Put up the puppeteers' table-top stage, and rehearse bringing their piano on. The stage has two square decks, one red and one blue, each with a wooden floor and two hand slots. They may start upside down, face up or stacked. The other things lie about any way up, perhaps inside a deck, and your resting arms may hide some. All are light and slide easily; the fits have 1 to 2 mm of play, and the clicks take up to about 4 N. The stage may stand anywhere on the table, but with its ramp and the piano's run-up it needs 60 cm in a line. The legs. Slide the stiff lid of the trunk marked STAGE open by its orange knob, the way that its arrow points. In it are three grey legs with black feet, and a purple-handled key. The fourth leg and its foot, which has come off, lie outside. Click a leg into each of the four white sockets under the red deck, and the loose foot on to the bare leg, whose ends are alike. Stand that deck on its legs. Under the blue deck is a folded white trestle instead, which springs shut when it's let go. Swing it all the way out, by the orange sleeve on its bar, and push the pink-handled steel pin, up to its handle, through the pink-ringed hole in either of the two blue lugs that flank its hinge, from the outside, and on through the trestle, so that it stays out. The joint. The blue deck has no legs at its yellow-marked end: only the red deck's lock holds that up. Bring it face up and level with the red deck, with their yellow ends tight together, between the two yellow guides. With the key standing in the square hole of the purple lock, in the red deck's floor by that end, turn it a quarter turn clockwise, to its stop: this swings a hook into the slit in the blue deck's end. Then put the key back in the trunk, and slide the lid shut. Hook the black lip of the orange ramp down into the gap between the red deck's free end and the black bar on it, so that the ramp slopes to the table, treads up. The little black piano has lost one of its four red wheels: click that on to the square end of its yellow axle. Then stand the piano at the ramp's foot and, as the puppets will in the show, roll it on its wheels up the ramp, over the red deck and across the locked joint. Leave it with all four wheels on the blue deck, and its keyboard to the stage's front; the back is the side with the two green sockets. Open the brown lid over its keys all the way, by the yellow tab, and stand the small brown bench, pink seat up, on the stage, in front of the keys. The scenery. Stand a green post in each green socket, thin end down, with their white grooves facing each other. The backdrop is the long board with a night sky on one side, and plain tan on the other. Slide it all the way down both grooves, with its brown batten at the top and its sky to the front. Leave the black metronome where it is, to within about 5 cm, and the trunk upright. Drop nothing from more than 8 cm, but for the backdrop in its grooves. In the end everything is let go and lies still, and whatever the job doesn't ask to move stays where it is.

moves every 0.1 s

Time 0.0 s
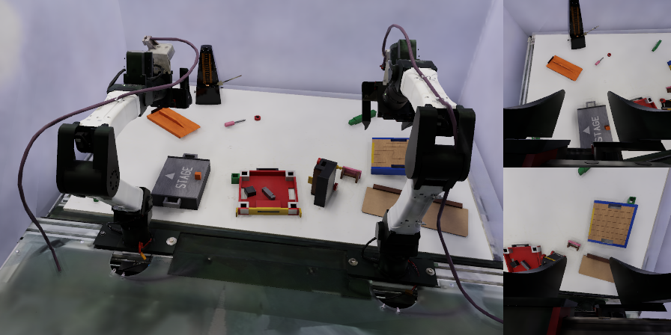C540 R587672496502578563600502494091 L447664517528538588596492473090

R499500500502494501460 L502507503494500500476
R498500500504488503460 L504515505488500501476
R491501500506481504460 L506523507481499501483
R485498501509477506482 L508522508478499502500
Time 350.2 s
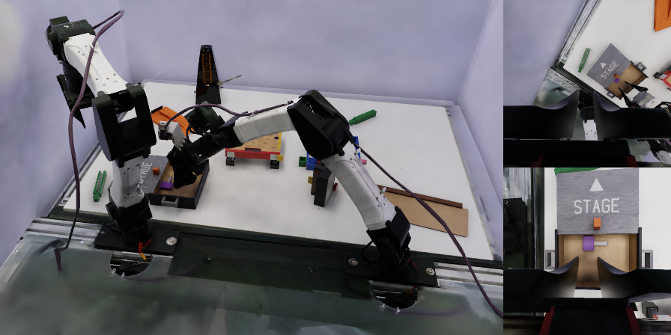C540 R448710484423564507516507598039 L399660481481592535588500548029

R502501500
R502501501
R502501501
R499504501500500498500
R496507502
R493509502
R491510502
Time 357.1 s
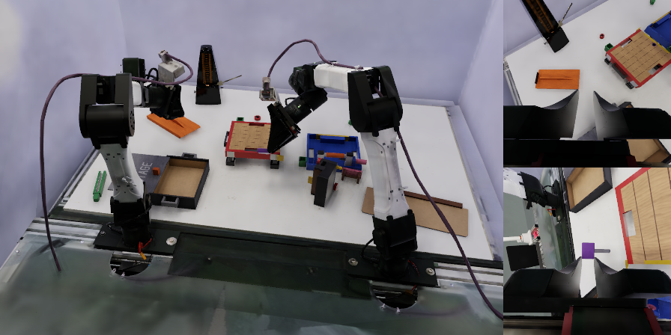C540 R511691494422556472525568569025 L446684531556545569575507434029

R503488480487497503490 L551503489520527498500
R500484485491498504490 L551500487520527498500
R499485489493498504490 L550499483521527497500
R499486490494499504490 L549499479520527497500
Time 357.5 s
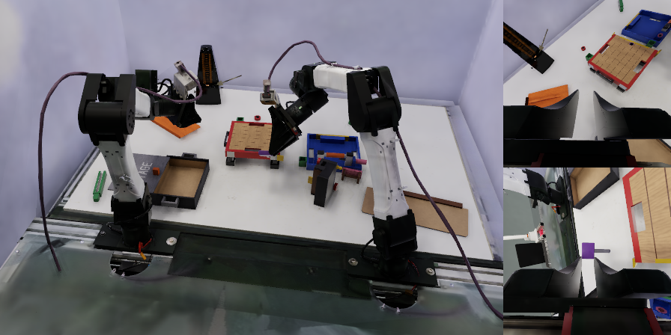C540 R512691491423554467524573564025 L460686529572535561559517421029

R499489491495499504490 L547500474520527497500
R500494492495499502490 L545499471520527497500
R501497494496500501490 L543498467521527496500
R501499497 L541499463521527496500
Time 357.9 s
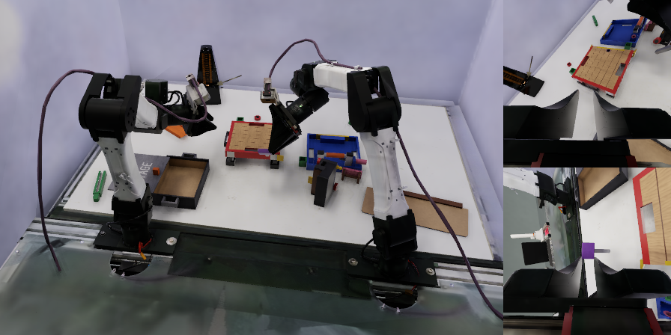C540 R512688489421550464520576562025 L472688522585524547540529413029

L539499459520527496500
L537498456520527496500
R501502501 L534497453520526495500
R501502501 L531498450520526495500
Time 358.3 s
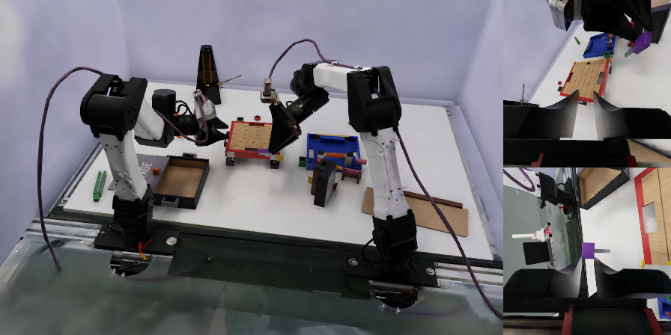C540 R512688489421550464520577561025 L483689510595514527519544412029

R501502501 L522498462515519496500
R501502501 L519496461515519496500
R501502501 L518497459516519496500
L515501461512517497500
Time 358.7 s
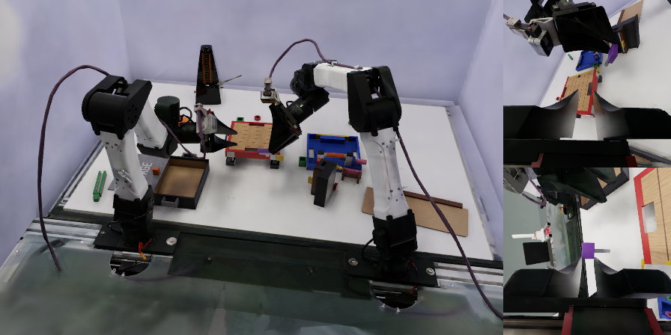C540 R512688489421550464520577561025 L488688502598509515508555417029

L514502460511517497500
L511501464510515497500
L510501464510515497500
L507503471507512498500
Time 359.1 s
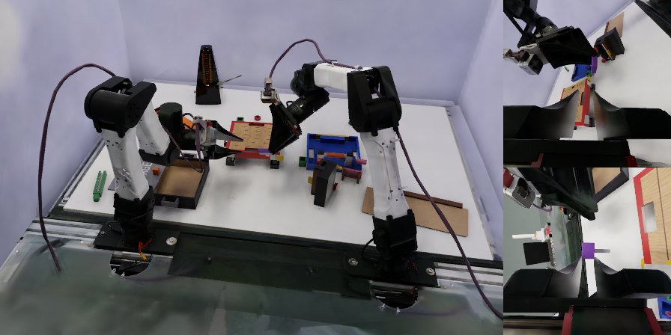C540 R512688489421550464520577561025 L492688494600505502498563422029

L509502479504508499500
L512503485502505500500
L514504486500504500500
L512505491
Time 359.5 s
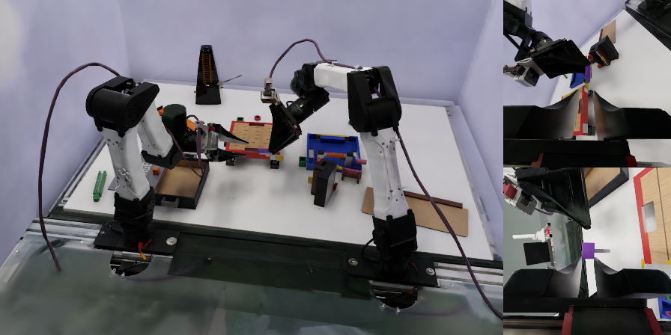C540 R512688489421550464521577561025 L495687489600504495494566425029

L510505495
L510503497
L510501497
L510500497
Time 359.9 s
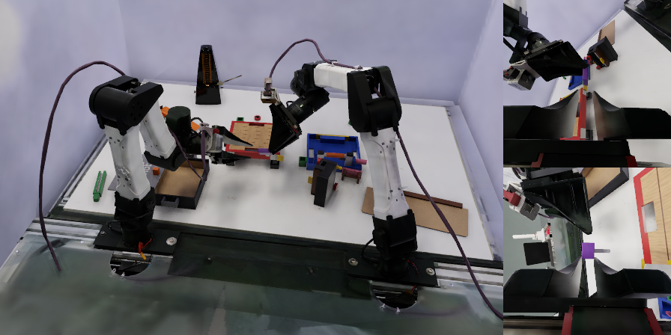C540 R512688489421550464521577561025 L498688488600504494493566425029

L507500499
L505500500
L503500500
L503499499
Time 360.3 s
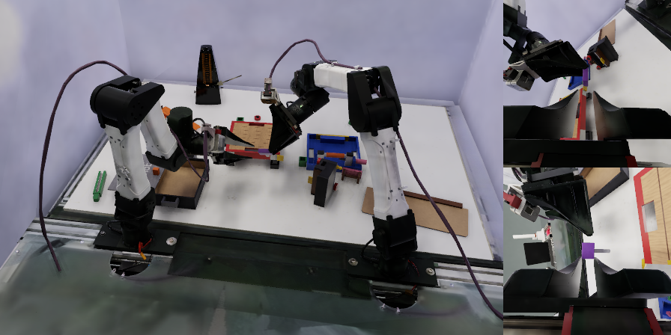C540 R512688489421550464521577560025 L499689488600504495493566425029

L503499499
L503499498
L502499498
hold
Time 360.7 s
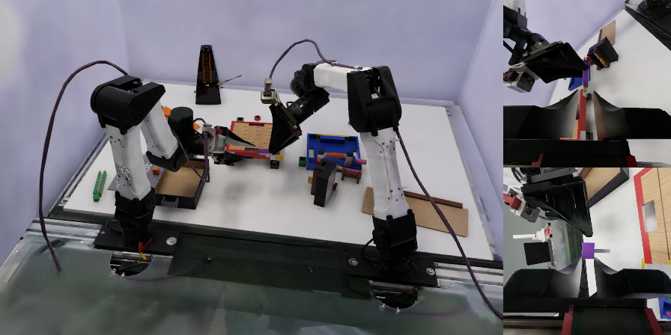C540 R512688489421550464521577560025 L500689488600504495493566426029

hold
hold
L507499499498501500500
L512499498497502501500
